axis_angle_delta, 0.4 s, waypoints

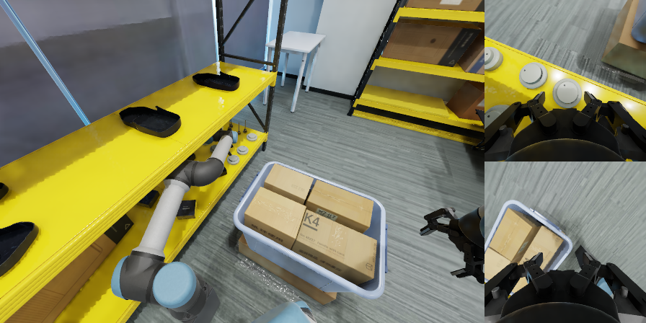R 363 -341 12, 1 1 -100, -81 -59 -1, 85. L 849 581 -446, 19 -43 -88, -91 -41 0, 85. Camera -18 5 487, 62 34 -71, 49 -87 1

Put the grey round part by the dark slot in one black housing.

left position: 0.0 -1.6 -4.2; rotation: -0.01 -0.01 -1.00 1.9; gripper: 8.5
